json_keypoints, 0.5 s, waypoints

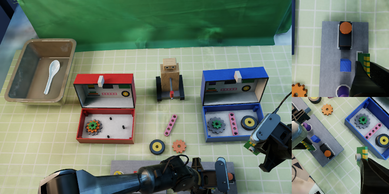R 225 -241 161, 28 32 -91, 77 -64 1, 4. L 131 -105 55, 1 -42 -91, -100 -3 0, 19. Camera -2 5 851, 49 10 -87, 5 -100 -8
{"right": {"points": [192.3, -279.7, 269.3, 216.0, -233.3, 160.5, 234.8, -248.8, 160.7]}, "left": {"points": [129.1, -54.4, 163.8, 111.0, -105.0, 54.7, 150.2, -104.0, 54.8]}}

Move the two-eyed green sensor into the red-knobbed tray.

{"right": {"points": [192.3, -279.7, 269.3, 217.7, -234.7, 160.6, 233.2, -247.3, 160.8]}, "left": {"points": [129.1, -54.4, 165.9, 120.6, -104.8, 56.8, 140.6, -104.3, 56.9]}}
